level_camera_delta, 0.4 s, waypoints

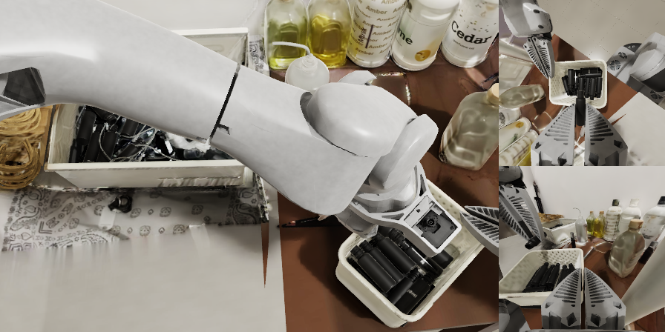R 327 793 303, -60 52 60, 73 6 68, 5. L 175 733 276, 21 97 14, -69 25 -68, 21. Camera 894, 0 90 44, 100 0 0

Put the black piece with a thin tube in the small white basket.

R500502498499500500496 L560560470503502496491
